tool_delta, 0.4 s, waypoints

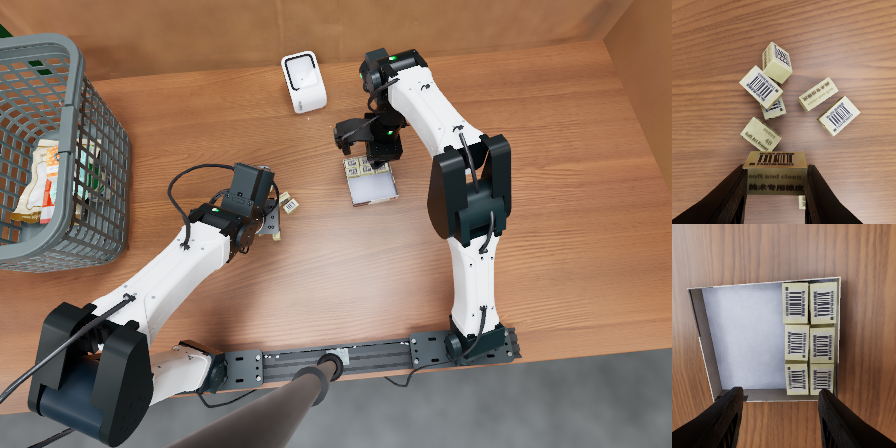R 77 739 401, -11 99 -9, -10 8 99, 41. L -169 738 275, -1 89 46, 100 1 0, 31. Camera 824, -1 95 32, 100 1 0

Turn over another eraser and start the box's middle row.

R564466489515524511501 L487515490499518524493
